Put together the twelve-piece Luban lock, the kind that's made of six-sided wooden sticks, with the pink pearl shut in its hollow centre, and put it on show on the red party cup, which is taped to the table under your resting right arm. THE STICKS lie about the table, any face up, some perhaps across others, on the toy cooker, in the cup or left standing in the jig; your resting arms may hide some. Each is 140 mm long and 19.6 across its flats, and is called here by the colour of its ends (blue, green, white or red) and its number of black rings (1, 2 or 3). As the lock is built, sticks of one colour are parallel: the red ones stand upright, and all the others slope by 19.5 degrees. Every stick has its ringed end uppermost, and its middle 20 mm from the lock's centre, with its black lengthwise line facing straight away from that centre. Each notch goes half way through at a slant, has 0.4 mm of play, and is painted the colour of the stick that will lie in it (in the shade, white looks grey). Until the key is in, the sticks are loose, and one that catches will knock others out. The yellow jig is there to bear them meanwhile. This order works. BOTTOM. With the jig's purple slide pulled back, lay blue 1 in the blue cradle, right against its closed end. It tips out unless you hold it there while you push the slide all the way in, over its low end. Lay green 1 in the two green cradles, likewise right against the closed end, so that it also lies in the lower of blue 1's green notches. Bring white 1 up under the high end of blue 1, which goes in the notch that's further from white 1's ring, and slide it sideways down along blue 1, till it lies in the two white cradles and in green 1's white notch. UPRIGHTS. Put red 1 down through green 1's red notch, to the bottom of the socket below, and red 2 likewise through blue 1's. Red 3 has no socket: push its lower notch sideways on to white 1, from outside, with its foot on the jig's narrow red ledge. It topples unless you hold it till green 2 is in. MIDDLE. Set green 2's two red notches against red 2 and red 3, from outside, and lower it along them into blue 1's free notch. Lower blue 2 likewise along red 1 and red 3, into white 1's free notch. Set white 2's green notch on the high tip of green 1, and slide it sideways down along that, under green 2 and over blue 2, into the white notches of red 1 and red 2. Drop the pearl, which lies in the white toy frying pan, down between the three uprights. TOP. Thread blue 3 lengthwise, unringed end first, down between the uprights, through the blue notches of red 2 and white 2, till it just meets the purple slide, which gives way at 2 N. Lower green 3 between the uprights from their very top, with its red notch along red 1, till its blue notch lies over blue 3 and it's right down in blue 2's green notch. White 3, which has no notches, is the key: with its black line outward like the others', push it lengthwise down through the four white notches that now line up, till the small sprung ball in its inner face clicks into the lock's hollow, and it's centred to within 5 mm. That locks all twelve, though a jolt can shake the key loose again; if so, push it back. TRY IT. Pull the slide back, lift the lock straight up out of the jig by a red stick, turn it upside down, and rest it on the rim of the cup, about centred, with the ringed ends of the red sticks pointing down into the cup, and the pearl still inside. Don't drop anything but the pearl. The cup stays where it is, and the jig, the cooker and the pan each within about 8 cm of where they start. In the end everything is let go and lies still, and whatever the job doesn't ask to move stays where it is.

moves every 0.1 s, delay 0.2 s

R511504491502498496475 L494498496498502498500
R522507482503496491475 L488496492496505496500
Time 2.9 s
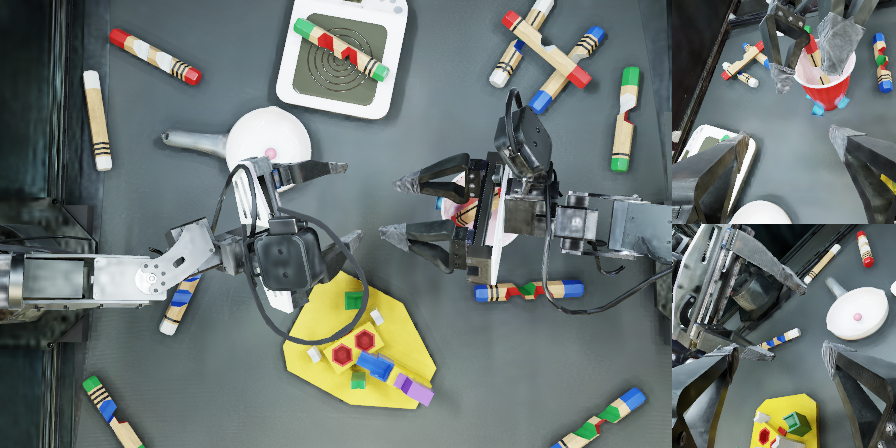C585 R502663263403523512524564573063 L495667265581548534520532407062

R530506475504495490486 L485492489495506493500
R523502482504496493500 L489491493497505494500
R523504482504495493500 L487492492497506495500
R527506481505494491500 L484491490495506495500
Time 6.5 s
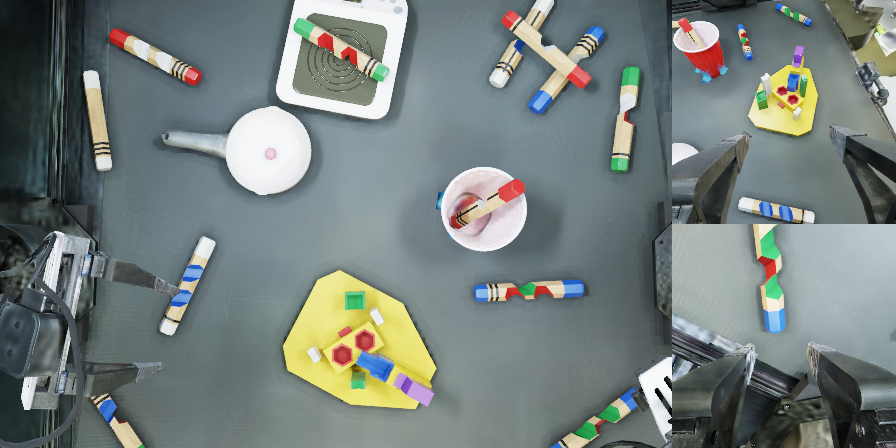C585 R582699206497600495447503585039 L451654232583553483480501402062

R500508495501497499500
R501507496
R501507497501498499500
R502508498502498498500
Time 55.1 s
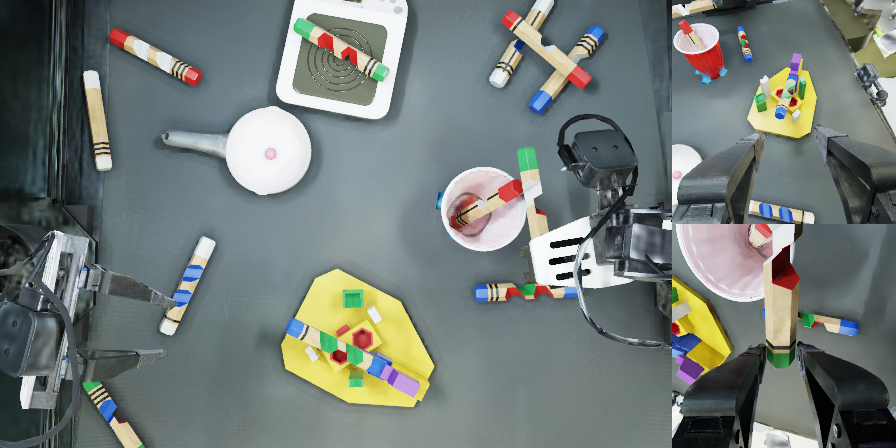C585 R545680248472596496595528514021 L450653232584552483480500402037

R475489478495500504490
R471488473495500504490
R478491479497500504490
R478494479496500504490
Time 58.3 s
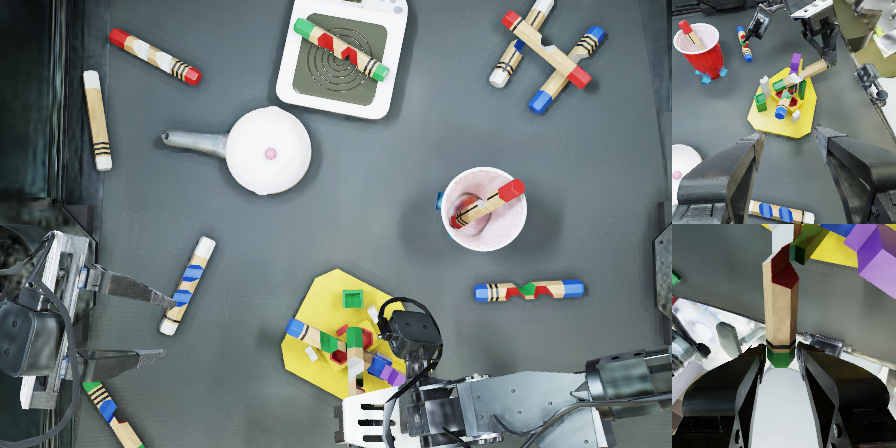C585 R494688198450581469587548487022 L450653232584552483480500402037

R500490502
R499491503
R500491502
R500491502
R500491502
R500491501
R500495501
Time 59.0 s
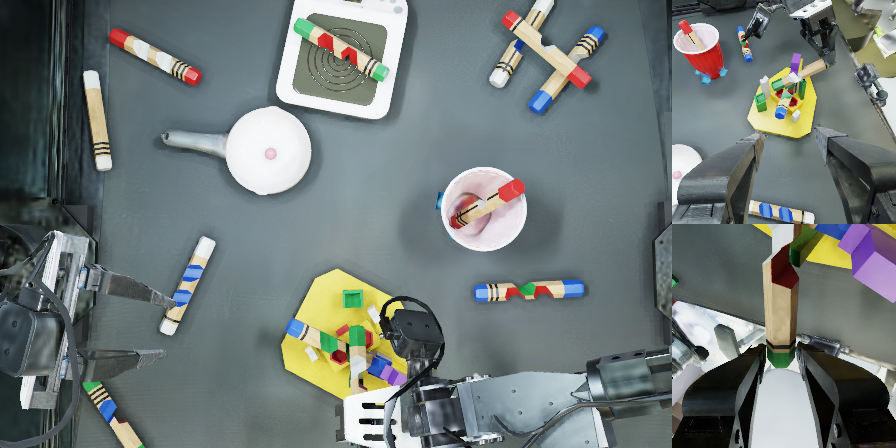C585 R495688198451582470587547486022 L450653232584552483480500402037

R500497501
hold
hold
hold
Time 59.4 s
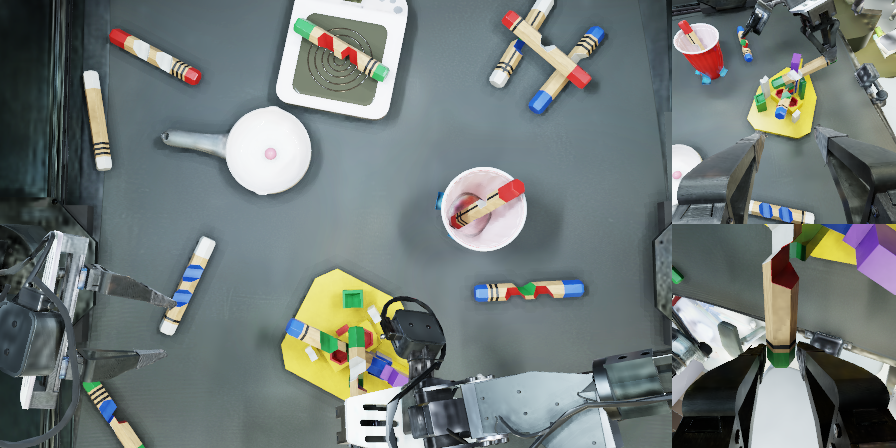C585 R495687198450581469586548486022 L450653232584552483480500402037

R500501501
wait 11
R500503502
R499505503
R499507503
R500510504
R500511504
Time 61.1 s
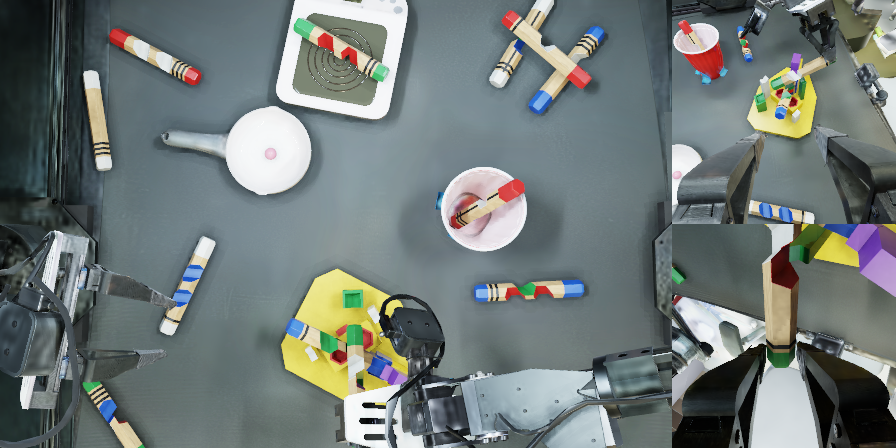C585 R494686199449581469586549486022 L450653232584552483480500402037

R501515504
R500515504
R500517504
R501515503
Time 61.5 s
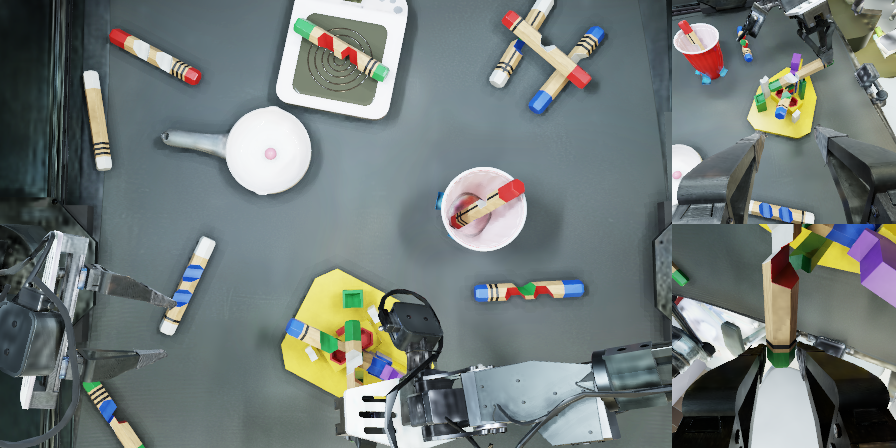C585 R494687201448580469585550486022 L450653232584552483480500402037

R501513502
R502511500
R502511500
R502511500
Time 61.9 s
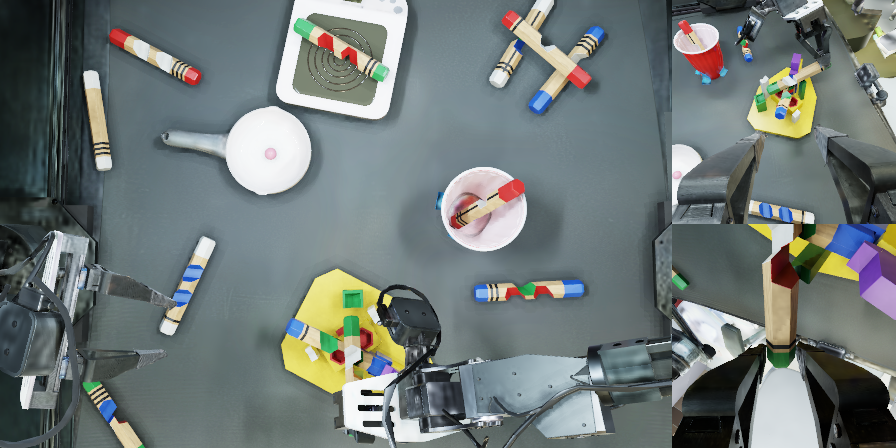C585 R493688202448580469585550486022 L450653232584552483480500402037

R502511500
R502508500
R501507500
R501503500
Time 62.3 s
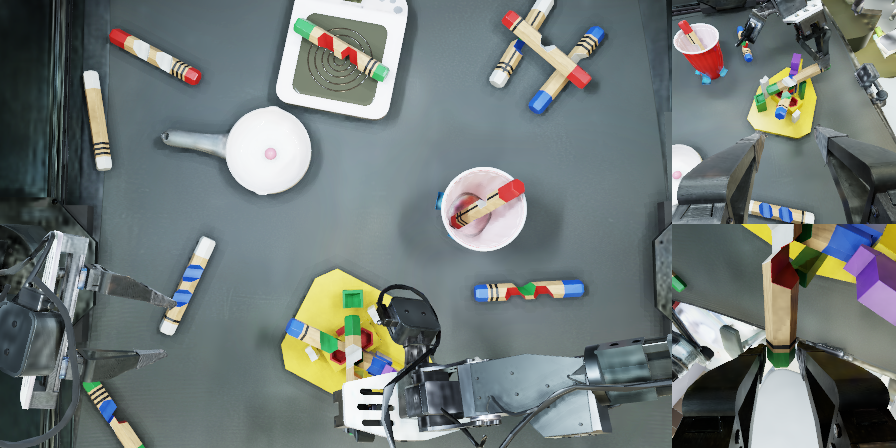C585 R493690202449580469586549486022 L450653232584552483480500402037

hold
hold
hold
hold
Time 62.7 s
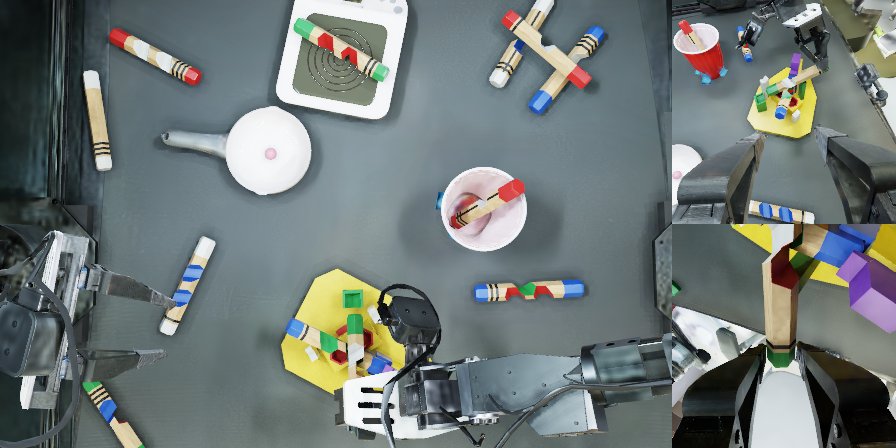C585 R494691202450581470586548486022 L450653232584552483480500402037

R500501501
R499502503
R499503505499500501490
R499504507
R499503508
R499504507
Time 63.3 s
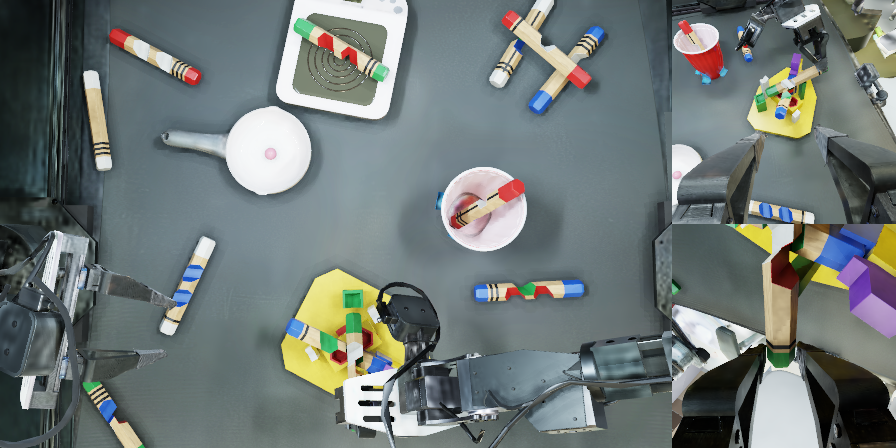C585 R494692202449580469586549487022 L450653232584552483480500402037

R500503506
R500504506
R500504507
R499504507
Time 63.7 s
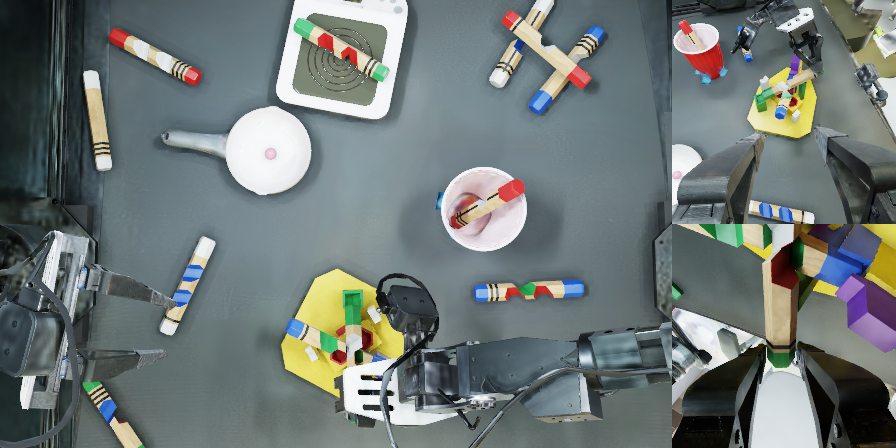C585 R494693205449580469586549487022 L450653232584552483480500402037

R500504507
R500504508
R499504507
R499503507
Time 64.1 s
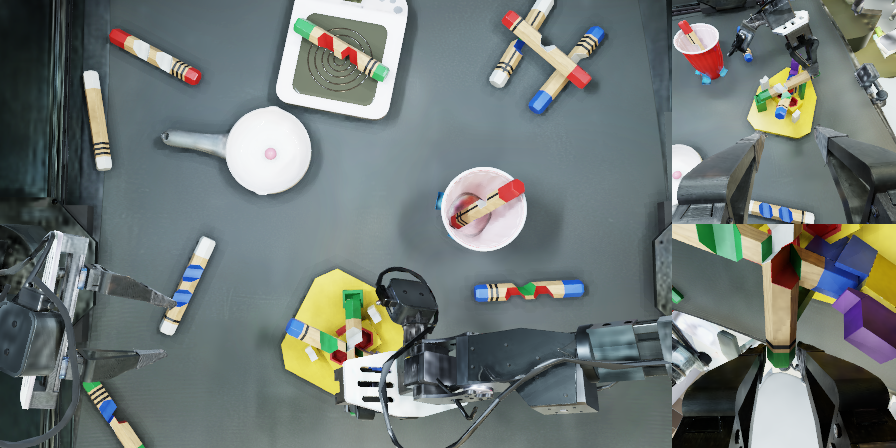C585 R494694207449580469586549487022 L450653232584552483480500402037

R500502505
R500502503
R499501502
hold
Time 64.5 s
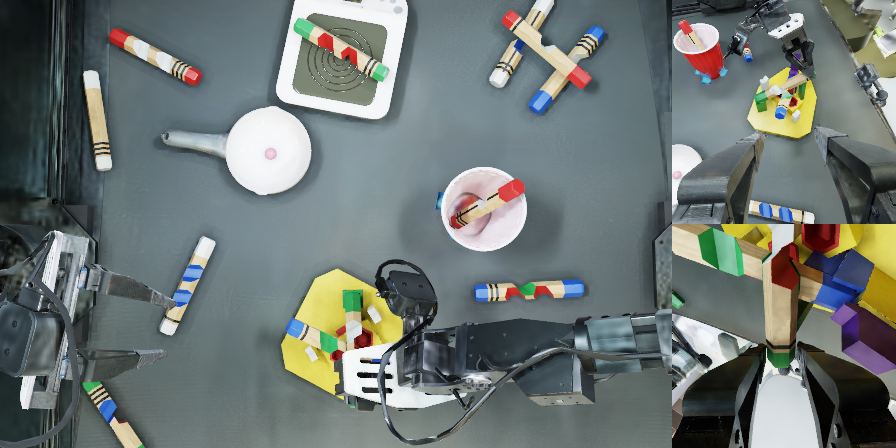C585 R493695209449580469586549487022 L450653232584552483480500402037

hold
hold
R500500500499501500514
R500501501499501500510
R500500500500500500508
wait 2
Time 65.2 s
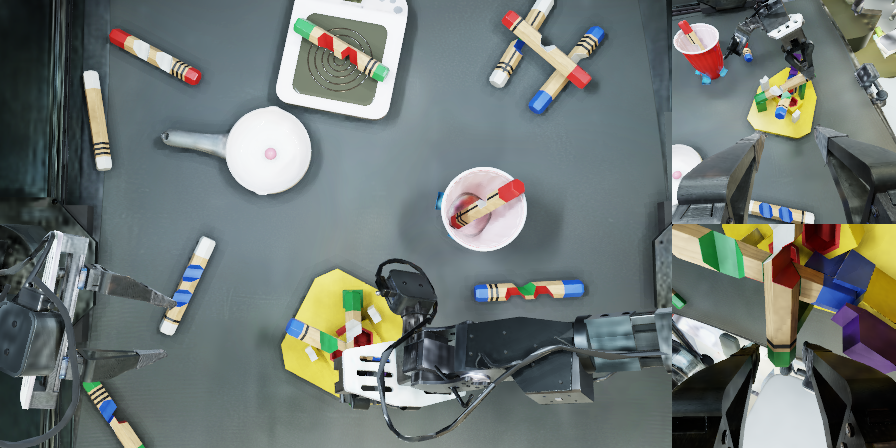C585 R493695209449580469586549486031 L450653232584552483480500402037

hold
hold
hold
hold
hold
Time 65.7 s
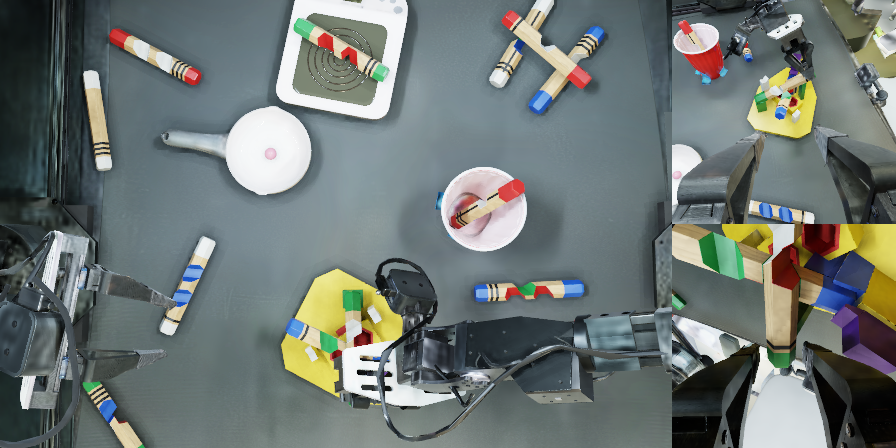C585 R493695209449580469586549486031 L450653232584552483480500402037

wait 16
R500496500 L501502500500500501500
R500492499499500501500 L502504500501500502500
R507482504 L501508503499495505500
R512471508500500502500 L500511506497490508500
R518467511505496505507 L499512507496488509500
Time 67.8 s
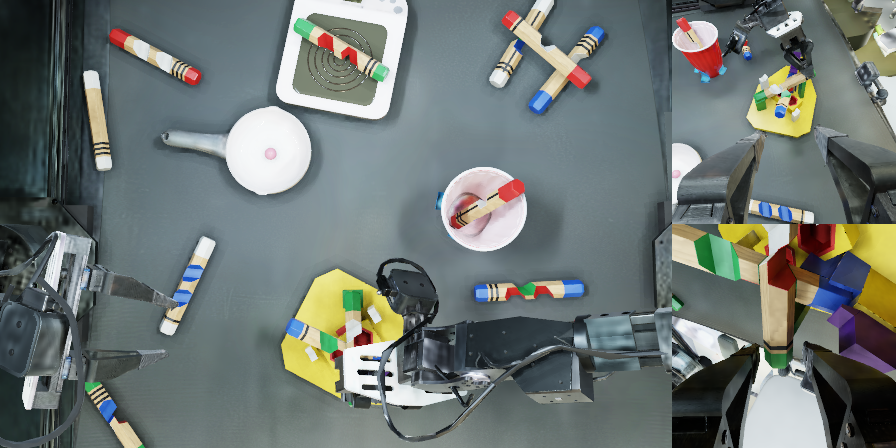C585 R494695209450581469586548486031 L451654232583553484481499402037

R522468513509492507507 L499513508497487509500
R521474511513488509500 L499513510497486509500
R520479508515486510500 L499513510497487509500
R519483507516486510500 L499514511496486509500
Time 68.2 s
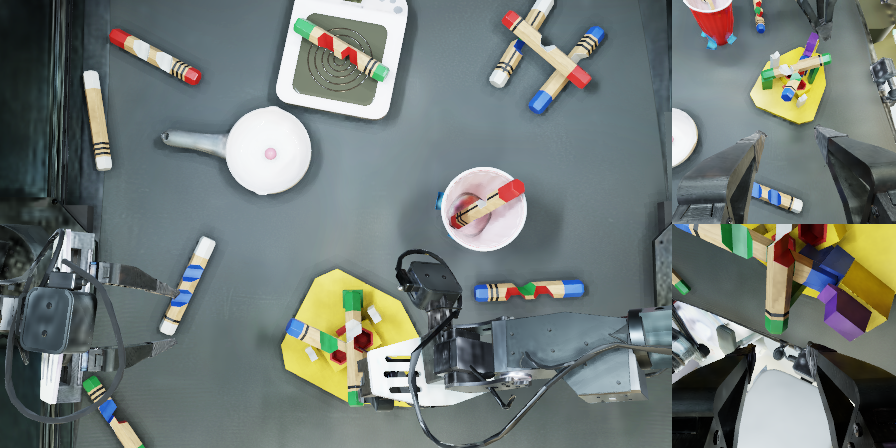C585 R500685212448580470584553495037 L450660235578562493497491400037

R519484506516486509500 L499514511496486510500
R519485506517485509500 L498515511496486510500
R518485508517486510500 L497515511496486510500
R519487508516485509500 L497515511495486510500
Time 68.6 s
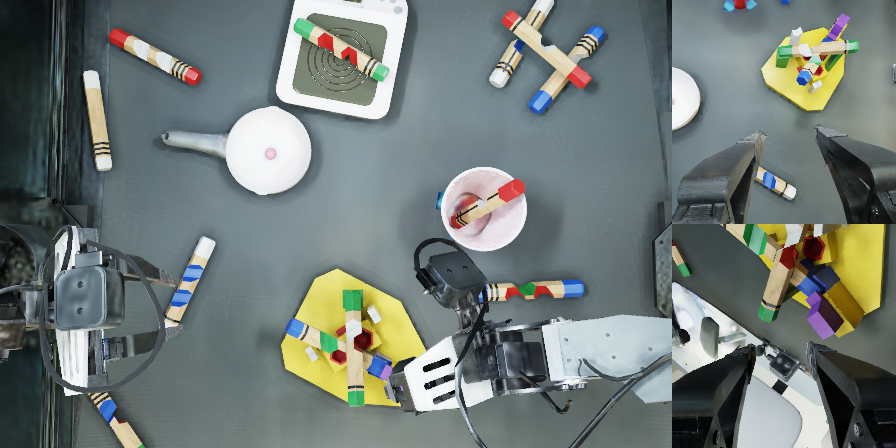C585 R507679215444579476577561519037 L449666238570571501515486402037

R518486508516485510500 L497516511495486510500
R518487508516486509500 L497516510495485511500
R517486507516486509500 L497515510495486510500
R518487506517486509500 L497514509495486510500
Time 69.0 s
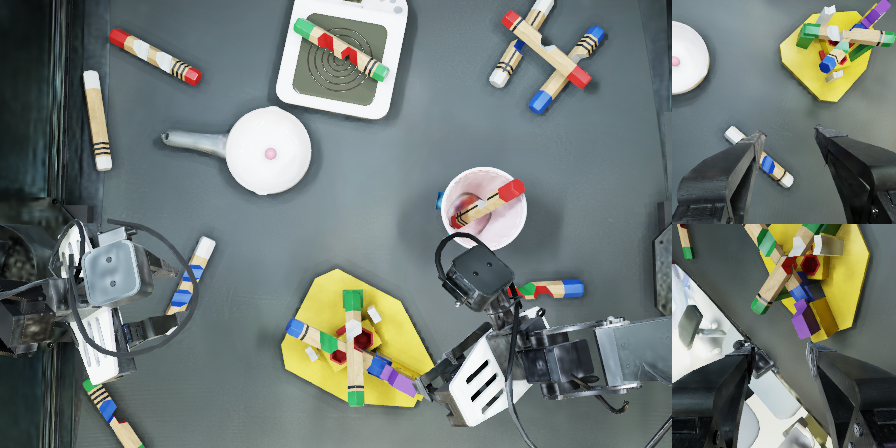C585 R514675219439577481565562543037 L448673241559580507533483407038

R518488507517485509500 L496515510495486510500
R518488507517485509500 L497514510495486510500
R518488508516486508500 L497515510495486510500
R518488507516486508500 L497515509495486510500
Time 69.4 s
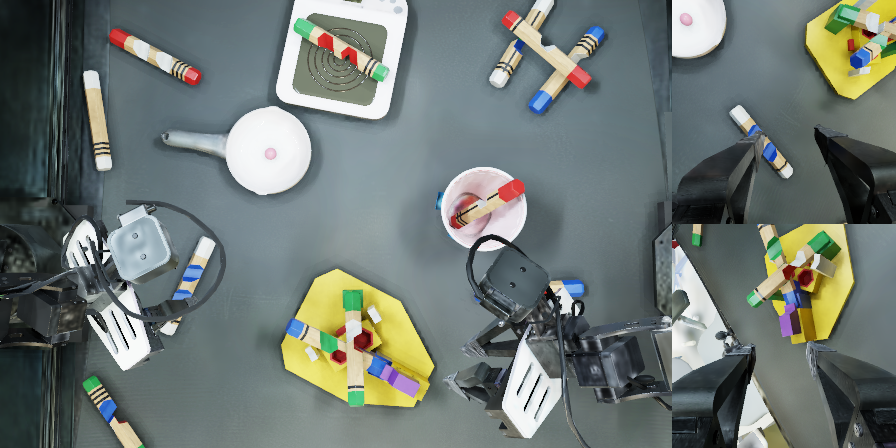C585 R521670222433573486549558565037 L446680244547588510550483415038

R517488507516486508500 L496515508494486510500
R518490507516486508500 L496515508494486511500
R518490507516487507500 L496515508494485511500
R517490508516487507500 L496515508495485510500
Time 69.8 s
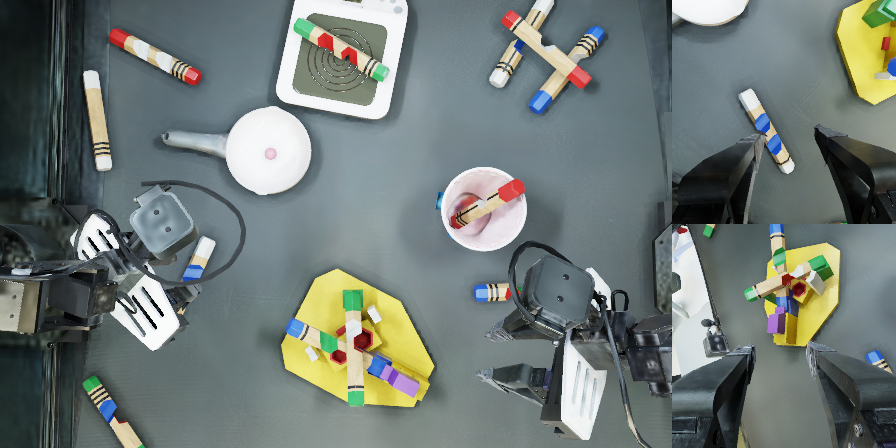C585 R527665226428568488530547583037 L445686246533594510565485426038

R517491508516487507500 L496515509495486510500
R517490508516487508500 L496514508494486510500
R517490508515487507500 L496514509494486511500
R516491509515488507500 L495516508494486511500
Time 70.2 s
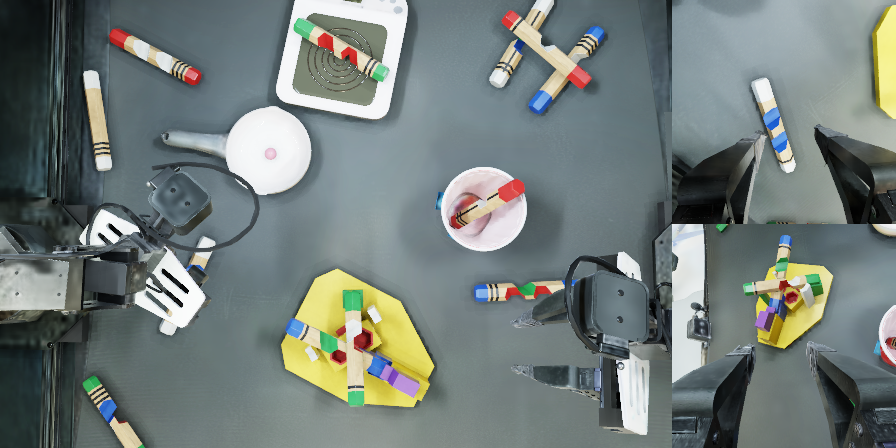C585 R534660228423562488510531594037 L443693249518598508578490439038

R515492509514489506500 L496516507495486510500
R509495506509493504500 L497510505497490506500
R506497504505495502500 L497509504498494504500
R505499503504496501500 L498509503499496502500
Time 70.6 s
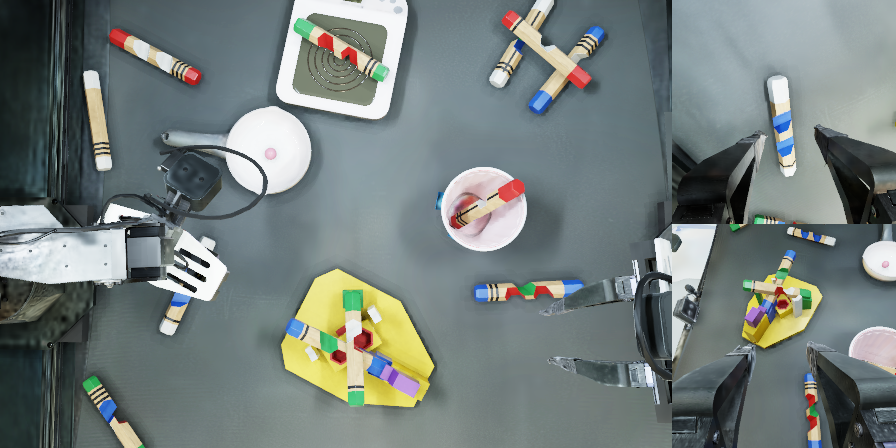C585 R540655231418556486492512599037 L442699251505600503588497452038

R504500503504497501500 L499509502499496502500
R503500502503498501500 L497509502499497502500
R503501502503498500500 L496508502499497502500
R502501503503497500500 L496508502499497501500
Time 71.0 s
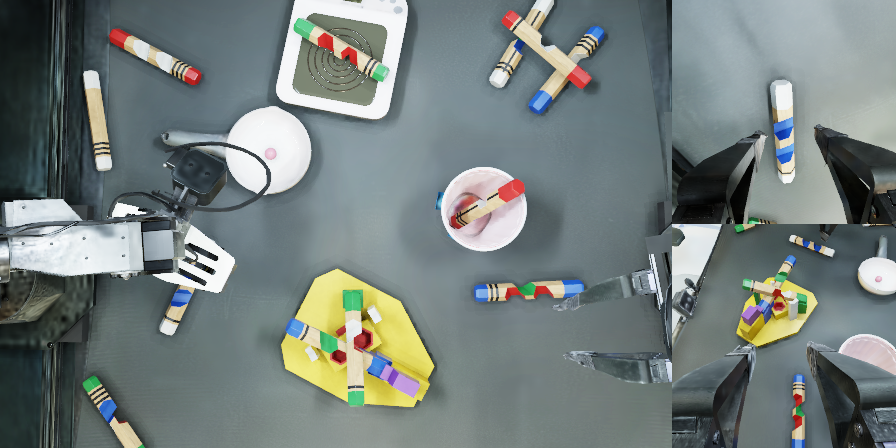C585 R543654232417554485486505599037 L442703251502600501590499456038

R501501503503498500500 L495509502499497502500
R499502502 L495505501500498501500
R498503500 L495501500
R498504500 L495499500
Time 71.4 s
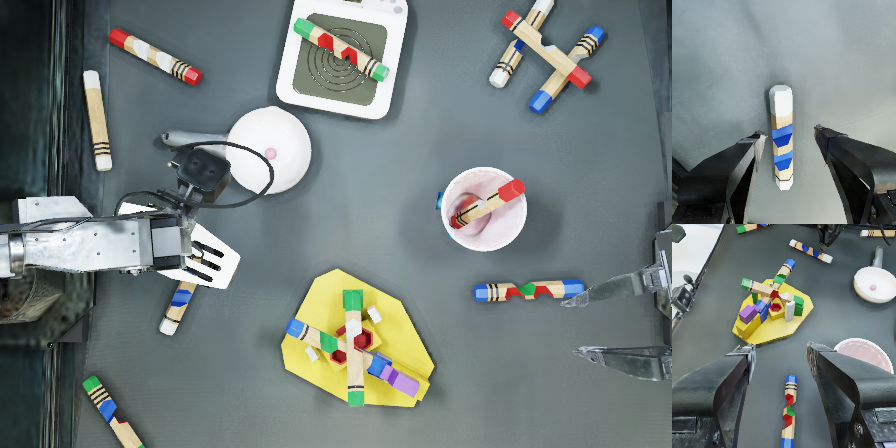C585 R544652233416552485482501598037 L442705252501600500591499458038

R497503499 L495499501
R497503499 L494499500
R498503499 L494499501
R498502499 L494499501
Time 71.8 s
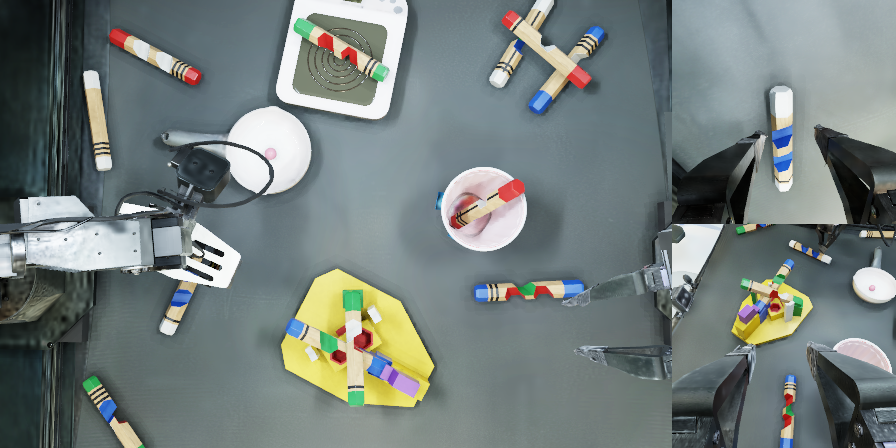C585 R544653234416553485482500598037 L442705252501600500591499458038

L496499500
L498499501
hold
hold
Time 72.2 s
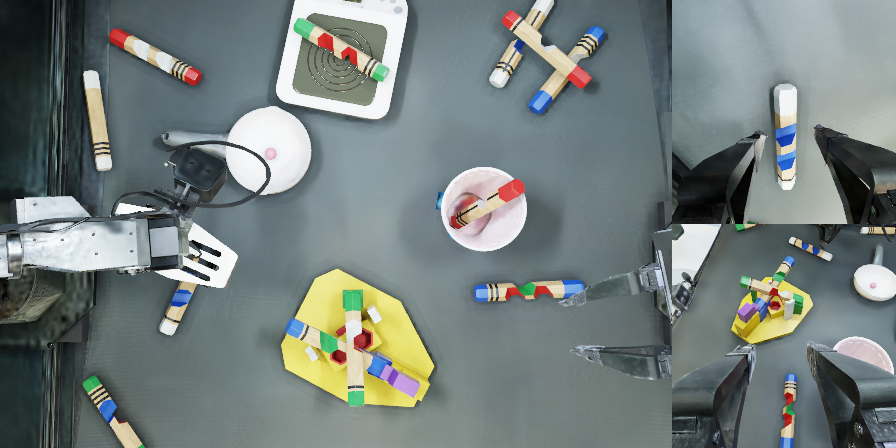C585 R544653233417553485483501598037 L441705252501600501591500459038

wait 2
L500508500499501500500
L499515500
L499516500
L499516500
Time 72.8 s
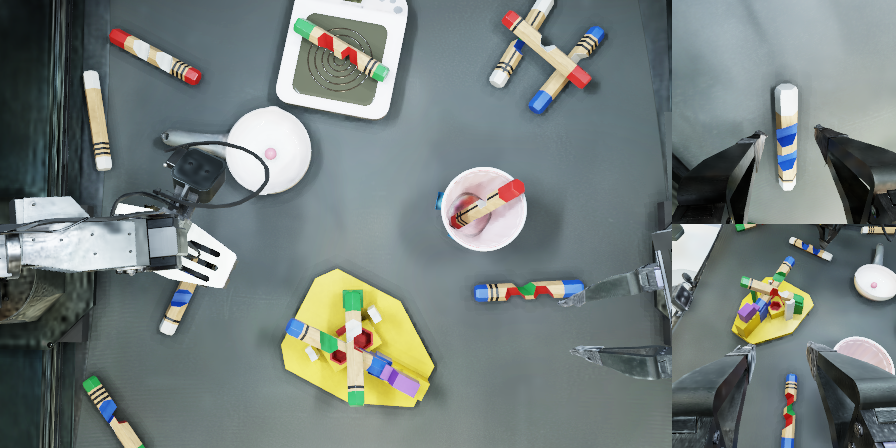C585 R544653233417553485483501598037 L441706252501600500591499459038

L500514500
L499513500
L499509500
L499509500
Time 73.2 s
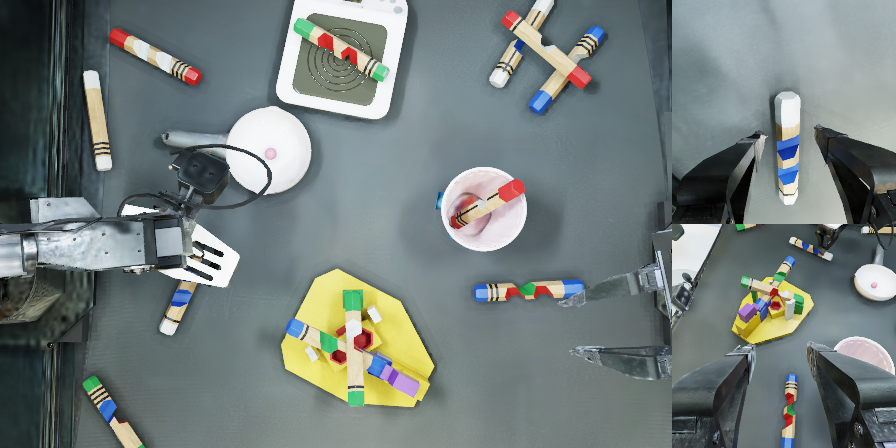C585 R544653233417553485483501598037 L441711252501600500591499458038

L500509500
L499510500
L499511500
L499508500
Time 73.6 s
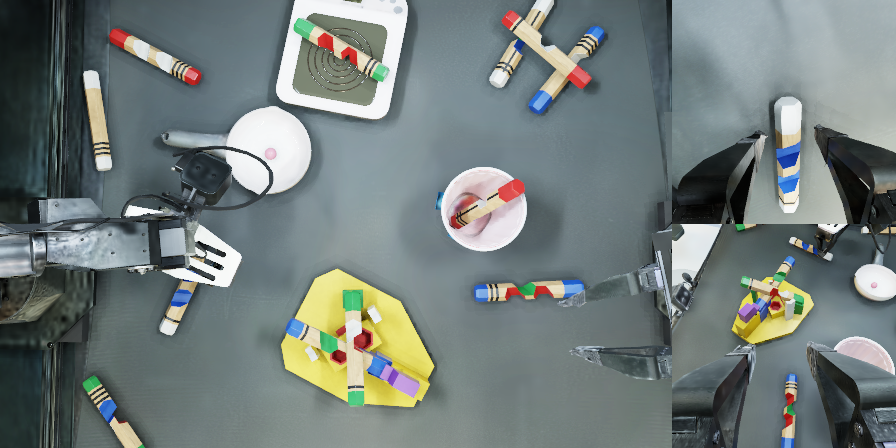C585 R544653233417553485483501598037 L441713252501600500591499458038

L499505500
L499503500
L499503500
L499502500
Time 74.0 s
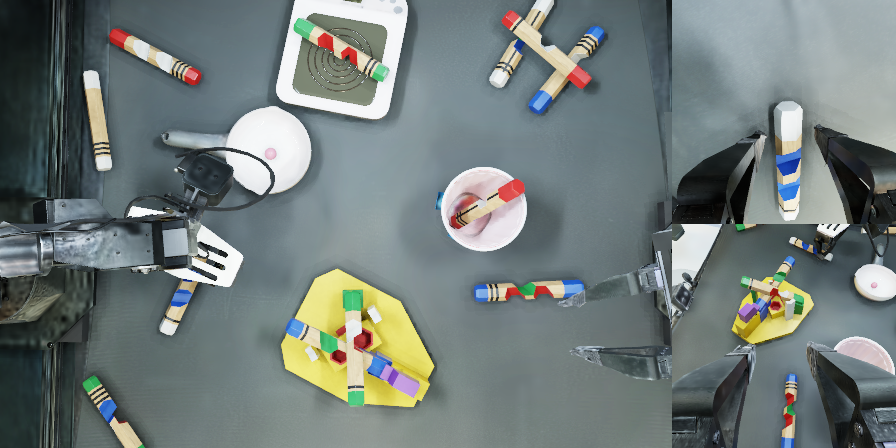C585 R544653233417553485483501598037 L441715252501600500591499458038

hold
hold
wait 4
L500500500500500500462
L500500500500500500462
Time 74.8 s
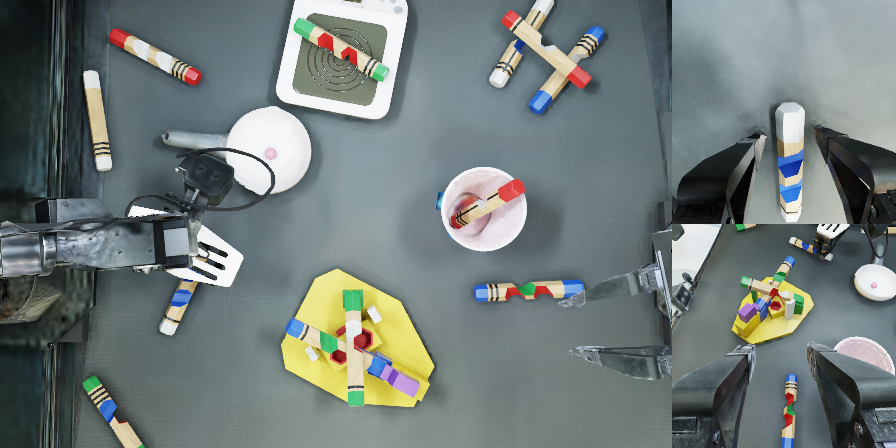C585 R544653233417553485483501598037 L441716252501600500591499458038

L500500500500500500476
L500500500500501500479
L500500500500500500479
L500500500500500500479
